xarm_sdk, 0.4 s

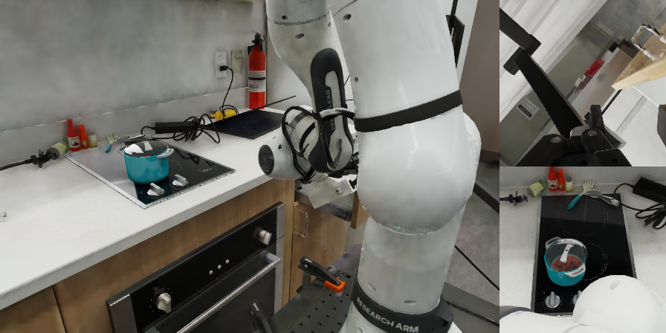R 268 -432 211, -24 -93 -27, 77 -1 -64, 42. Camera -107 419 587, 64 -67 -39, -72 -69 0
arm.set_servo_cartesian([267.6, -432.0, 211.3, -113.2, 45.8, 148.3])
arm.set_gripper_position(409)

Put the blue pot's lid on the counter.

arm.set_servo_cartesian([368.8, -359.9, 243.8, -124.7, 25.6, 139.1])
arm.set_gripper_position(406)
